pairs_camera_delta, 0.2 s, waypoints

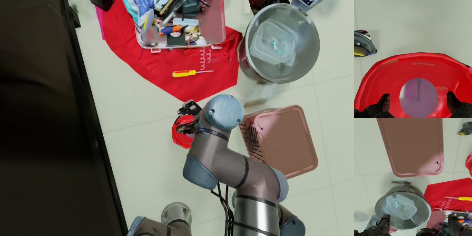R 436 50 279, -13 -53 84, -98 17 -4, 87. L 76 56 583, -8 22 97, -100 2 -8, 87. Camera 654, 8 4 -100

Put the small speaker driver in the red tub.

L: position x=+56 y=+42 z=-32 rotation rx=+0.2 ry=+0.1 rz=+0.1 grip=+1
